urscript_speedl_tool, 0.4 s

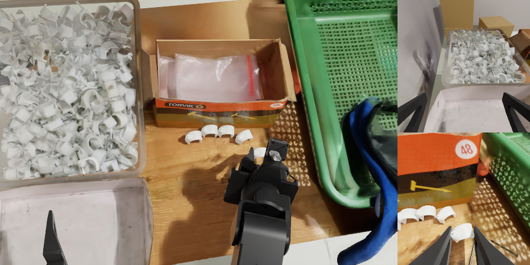R 168 670 172, 17 56 81, 98 -2 -19, 28. L -191 565 47, -11 36 93, 99 3 10, 99. Camera 709, 9 95 30, 100 -9 0

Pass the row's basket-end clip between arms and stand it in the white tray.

speedl(in_tool([-0.042, -0.085, -0.078, 0.01, 0.06, 0.03]), a=5) # right
rq_move(208) # right
speedl(in_tool([0.000, 0.000, 0.000, 0.00, 0.00, 0.00]), a=5) # left
rq_move(2) # left
